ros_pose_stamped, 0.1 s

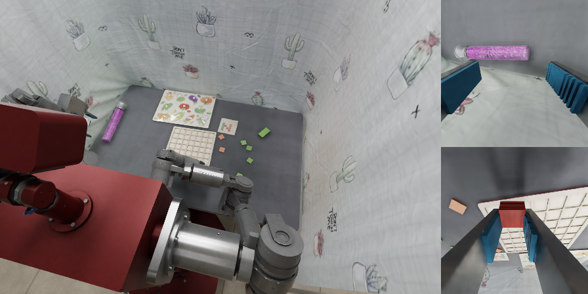R 328 -57 70, 35 -4 -93, 11 99 -1, 23. L 374 395 150, 33 1 -94, -94 -3 -33, 74. Camera -36 -268 910, 49 11 -86, 22 -97 0
right_pose: {position: {x: 0.3282, y: -0.0566, z: 0.0704}, orientation: {x: 0.054, y: 0.982, z: -0.013, w: 0.180}}
right_gripper: {position: 0.0228}
left_pose: {position: {x: 0.3740, y: 0.3947, z: 0.1499}, orientation: {x: -0.706, y: 0.688, z: -0.117, w: 0.120}}
left_gripper: {position: 0.0740}

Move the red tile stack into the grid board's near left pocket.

right_pose: {position: {x: 0.3321, y: -0.0379, z: 0.0826}, orientation: {x: 0.002, y: 0.983, z: -0.003, w: 0.185}}
right_gripper: {position: 0.0118}
left_pose: {position: {x: 0.3726, y: 0.3936, z: 0.1483}, orientation: {x: -0.707, y: 0.688, z: -0.117, w: 0.119}}
